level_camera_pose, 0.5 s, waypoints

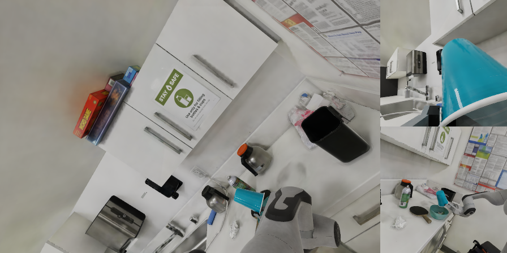R -236 519 706, -55 -25 79, 80 10 59, 5. Camera 659, -14 10 99, 58 82 0
R441630426445475579580510559005

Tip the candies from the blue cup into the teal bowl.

R435626431443505582582506557005
